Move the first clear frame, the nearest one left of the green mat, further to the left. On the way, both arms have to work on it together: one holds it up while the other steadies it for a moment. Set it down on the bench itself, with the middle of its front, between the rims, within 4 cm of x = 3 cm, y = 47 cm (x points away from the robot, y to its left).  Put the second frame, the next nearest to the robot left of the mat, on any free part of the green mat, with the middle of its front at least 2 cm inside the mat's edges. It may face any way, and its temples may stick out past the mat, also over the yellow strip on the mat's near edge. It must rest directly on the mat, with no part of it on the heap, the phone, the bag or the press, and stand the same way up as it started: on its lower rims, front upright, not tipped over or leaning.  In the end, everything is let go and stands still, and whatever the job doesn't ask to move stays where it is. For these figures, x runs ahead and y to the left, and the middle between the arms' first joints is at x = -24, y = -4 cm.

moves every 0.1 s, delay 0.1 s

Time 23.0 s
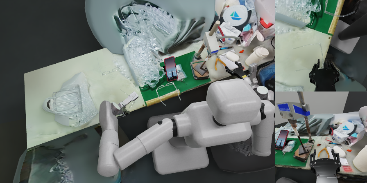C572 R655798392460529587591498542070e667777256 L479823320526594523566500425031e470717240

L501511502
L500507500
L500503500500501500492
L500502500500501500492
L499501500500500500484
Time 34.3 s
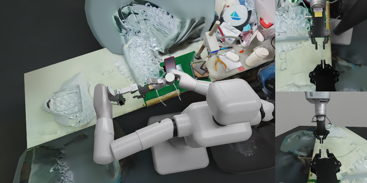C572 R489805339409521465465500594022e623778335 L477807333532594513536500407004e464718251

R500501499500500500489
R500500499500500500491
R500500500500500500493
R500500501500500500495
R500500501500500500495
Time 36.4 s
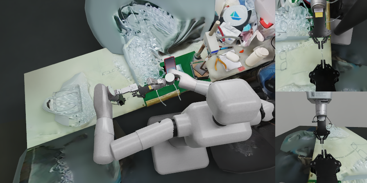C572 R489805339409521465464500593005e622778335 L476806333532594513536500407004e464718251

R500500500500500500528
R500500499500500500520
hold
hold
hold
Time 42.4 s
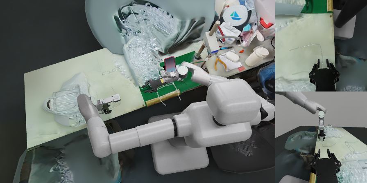C572 R507793346409521465464500593031e642777341 L450825323532594511536499407031e462719259

L500484502
L500484501
L500487501
L500487501
L501485501
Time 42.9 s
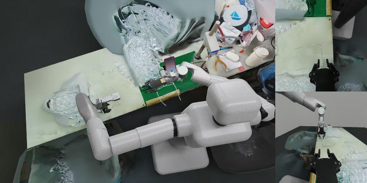C572 R507793346409521465464500593031e642777341 L450818323532594511536499407031e463717256

L500484501
L500484501
L500484501
L501484501
L501484501e503489497
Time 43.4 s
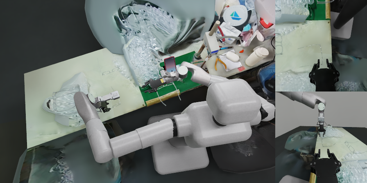C572 R507793346409521465464500593031e642777341 L450811323532594511536499407031e464715254

L500485501e502489498
L500493498
L501498499
hold
hold
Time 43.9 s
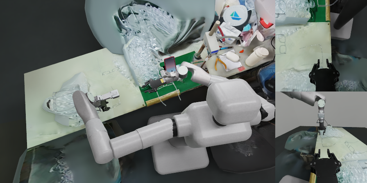C572 R507793346409521465464500593031e642777341 L450807323532594512536500407031e464713253

hold
hold
hold
hold
hold
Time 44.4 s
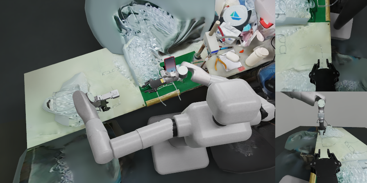C572 R507793346409521465464500593031e642777341 L450807323532594512536500407031e464713253

hold
hold
hold
hold
hold
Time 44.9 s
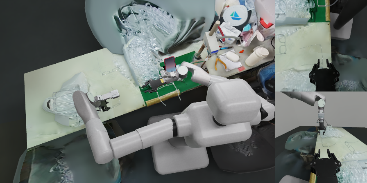C572 R507793346409521465464500593031e642777341 L450806323532594512536500407031e464713253

done
